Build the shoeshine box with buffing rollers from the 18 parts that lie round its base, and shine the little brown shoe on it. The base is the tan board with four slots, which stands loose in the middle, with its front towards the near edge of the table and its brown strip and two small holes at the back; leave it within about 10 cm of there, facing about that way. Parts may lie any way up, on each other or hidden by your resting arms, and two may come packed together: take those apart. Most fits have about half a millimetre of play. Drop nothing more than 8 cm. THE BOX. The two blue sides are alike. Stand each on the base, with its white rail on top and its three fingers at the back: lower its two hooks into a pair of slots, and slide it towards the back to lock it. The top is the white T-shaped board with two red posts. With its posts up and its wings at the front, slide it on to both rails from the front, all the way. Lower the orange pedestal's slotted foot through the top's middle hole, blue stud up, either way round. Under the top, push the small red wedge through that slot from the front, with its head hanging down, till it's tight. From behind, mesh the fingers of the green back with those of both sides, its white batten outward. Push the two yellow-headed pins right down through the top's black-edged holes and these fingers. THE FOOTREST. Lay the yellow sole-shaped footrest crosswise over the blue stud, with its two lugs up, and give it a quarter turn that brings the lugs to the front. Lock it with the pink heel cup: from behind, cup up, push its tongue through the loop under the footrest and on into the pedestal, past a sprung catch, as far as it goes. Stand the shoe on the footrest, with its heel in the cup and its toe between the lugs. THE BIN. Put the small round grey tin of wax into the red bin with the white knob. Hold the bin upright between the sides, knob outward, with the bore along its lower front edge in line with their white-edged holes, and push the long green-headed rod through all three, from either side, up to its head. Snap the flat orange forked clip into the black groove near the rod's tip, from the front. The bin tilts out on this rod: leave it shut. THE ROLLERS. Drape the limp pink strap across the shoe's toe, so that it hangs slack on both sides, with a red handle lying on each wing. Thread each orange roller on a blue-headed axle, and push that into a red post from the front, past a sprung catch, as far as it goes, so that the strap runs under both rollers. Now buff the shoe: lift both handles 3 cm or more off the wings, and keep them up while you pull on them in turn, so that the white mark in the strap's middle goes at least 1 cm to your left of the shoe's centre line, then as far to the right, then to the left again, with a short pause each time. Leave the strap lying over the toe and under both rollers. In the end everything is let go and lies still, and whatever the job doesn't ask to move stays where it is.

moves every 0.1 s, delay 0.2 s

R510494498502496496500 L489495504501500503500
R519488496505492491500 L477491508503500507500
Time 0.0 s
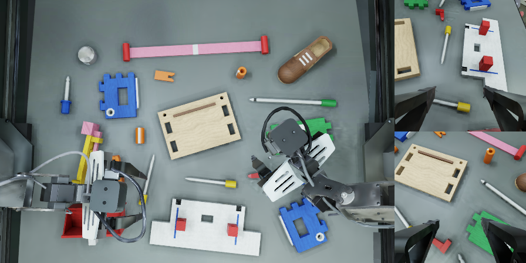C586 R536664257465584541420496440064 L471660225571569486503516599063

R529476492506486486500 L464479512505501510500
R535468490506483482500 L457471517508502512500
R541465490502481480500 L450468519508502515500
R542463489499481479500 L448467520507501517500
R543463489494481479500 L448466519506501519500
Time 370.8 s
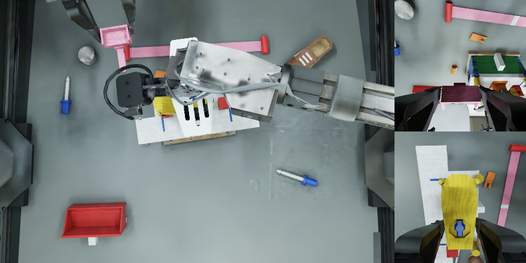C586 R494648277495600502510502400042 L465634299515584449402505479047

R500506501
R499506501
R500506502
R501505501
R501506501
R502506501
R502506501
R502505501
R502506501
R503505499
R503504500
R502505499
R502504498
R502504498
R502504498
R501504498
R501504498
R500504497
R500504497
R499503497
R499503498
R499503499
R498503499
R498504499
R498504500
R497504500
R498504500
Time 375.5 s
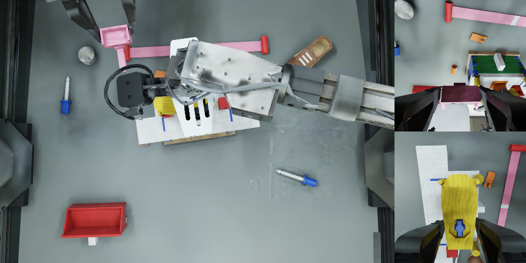C586 R494648277495600501510502401042 L465634299516584449402505478047

R501503498
R500504497
R500503498
R500503498
R499503498
R499503499
R498503499
R497504498
R497504499
R498504500
R498504500
R498505500
R497504500
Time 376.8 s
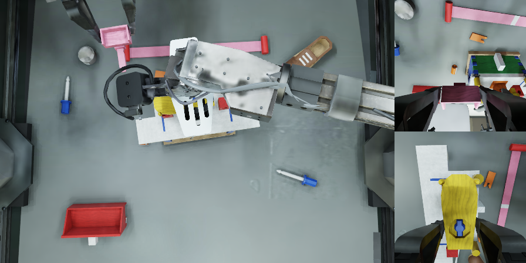C586 R494648277495600501510502401042 L465634299516584449402505478047

R498504500
R498504501
R499504501
R499505501
R499504501
R500504502
R501505501
R501505501
R501504501
R502504501
R503504501
R502504500
R503504500
R502504499
R502504498
R502503498
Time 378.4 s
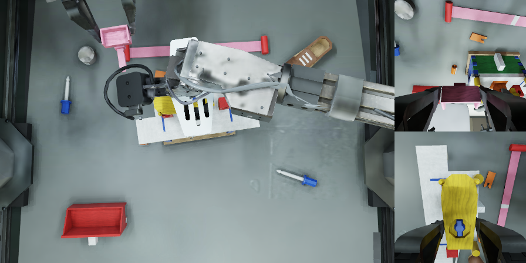C586 R494648277495600501510502401042 L465634299516584449402505478047

R502503498
R501503498
R501503497
R501504497
R500503498
R500503498
R499504498
R499504499
R498504498
R498504498
R498504498
R498504499
R498504500
R497504500
R498505501
R498504501
R499505500
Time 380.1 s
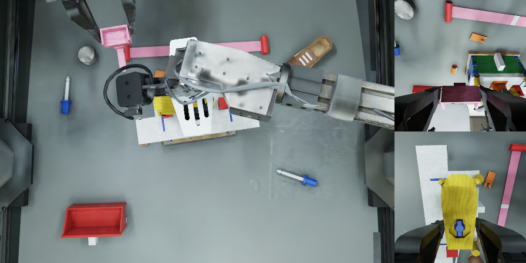C586 R494648277495600501510502401042 L465634299516584449402505478047

R498505500
R499504501
R500505501
R500505501
R500505501
R501505501
R501505501
R501504501
R503505500
R503504500
R502504500
R502504499
R502504499
R502504498
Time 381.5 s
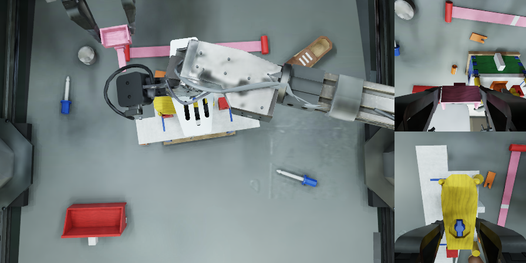C586 R494648277495600501510502401042 L465634299515584449402505479047

R502504498
R502504498
R501504497
R500503497
R501503498
R500503497
R500503497
R499503498
R498503498
R498503498
R497503498
R497504499
R497503500
R498504500
R498504501
R498504499
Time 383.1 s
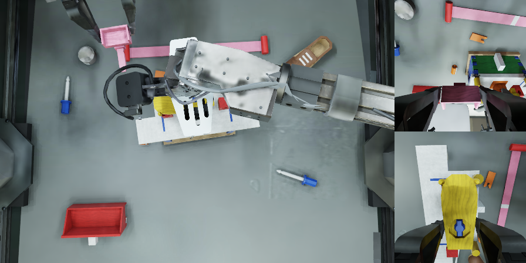C586 R494648277495600501510502401042 L465634299515584449402505479047

R498504500
R498504500
R499504500
R500500500
R500500500
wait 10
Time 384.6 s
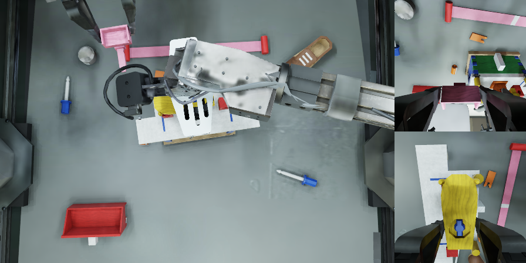C586 R494648278496600501510502401042 L465634299516584449402505478047

R501500500
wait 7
R503505498499493499490
R504511497499486499490
R505511498499482498490
R505510500499482498490
R505509500499481497490
R504509501499481497490
R504510500499481497490
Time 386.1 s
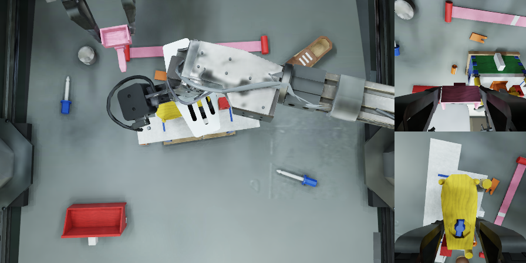C586 R493648276494600500535503406042 L465634299516584449402505478047

R504510500499481497490
R504510501499481497490
R504510500499480497490
R504510500499480497490
R504510501499480496490
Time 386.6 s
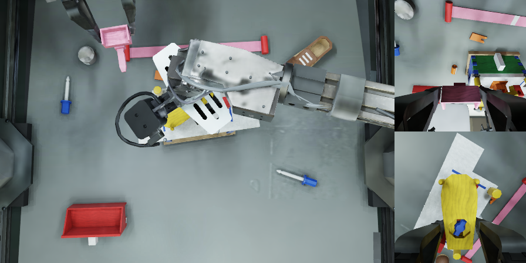C586 R493648275494600499559503420042 L465634299516584449402505478047

R500500500500500500490
R500500500500500500490
hold
hold
hold
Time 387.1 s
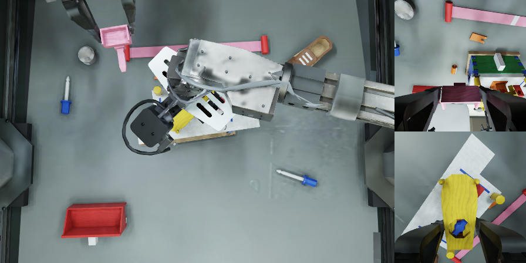C586 R493648275494600499571503429042 L465634299516584449402505478047

hold
R501503500499493499490
R502505501499488498490
R501505501499484498490
R501505502499483498490
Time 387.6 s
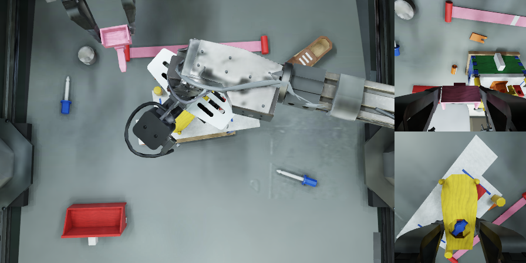C586 R493648274494600498575503434042 L465634299516584449402505478047

R500504501499482498490
R501505502499482498490
R501505502499482498490
R500504502499483499490
R500505502499483499490
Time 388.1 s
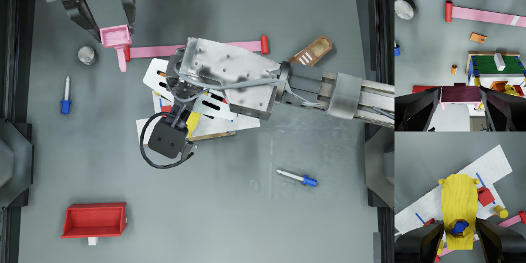C586 R493648273496600497591502459042 L465634299516584449402505478047

R501504502500483498490
R501505502500483498490
R500505502500482499490
R501505501500482499490
R501505502500482498490
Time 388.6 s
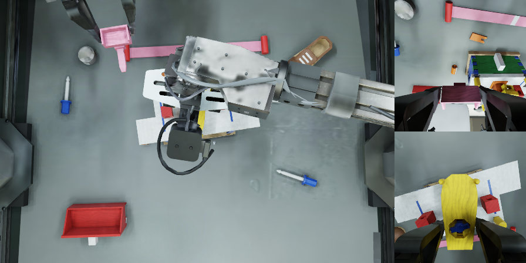C586 R494648272497600496599502487042 L465634299516584449402505478047

R501504502500484498490
R500504502500486498490
R500500502500492499490
R499496502501497501490
R499495502
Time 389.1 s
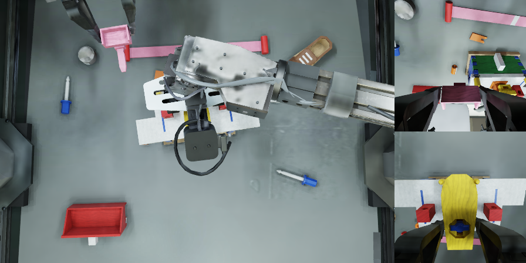C586 R495648271499600495599502514042 L465634299516584449402505478047

R499496502
R499498501
R499500499500500500490
R499500499
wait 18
R500499498
R501497496
R500497497
R500496497
R500496498499500501514
R500497497499500500512
R500497497499500500511
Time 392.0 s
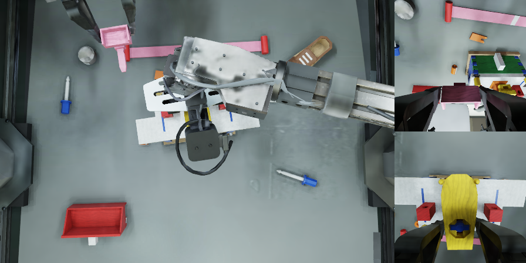C586 R494648271499600496599502514042 L465634299516584449402505478047

R500497497
R499497498
R499497498
R499497498
R499497498
R499497498
R499497498
R499497498
R499497498
R500497499
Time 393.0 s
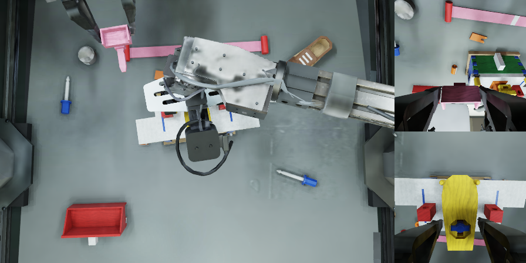C586 R495648271499600495599501514053 L465634299516584449402505478047

R499497499
R500497500
R499497499
R499497499
R499497499
R499497500
R499497499
R499497499
R499497499
R500497498
R500497498
R499498499
R499497499
R499498499
R500498499
R500498499
R500498499
hold
R500498499
R500498499
hold
R500500500
R500501500
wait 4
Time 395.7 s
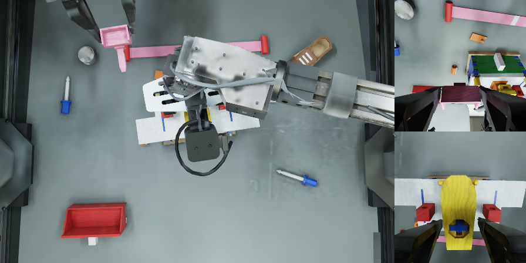C586 R494648270499600495599502514053 L465634299516584449402505478047

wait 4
R500485504 L514503500
R500472507502501502500 L528506500499501501490
R499459508502500502500 L548511500
R500454508 L560513500
R508456504508490503500 L560515499
R516459501514481505500 L555514499501501499490
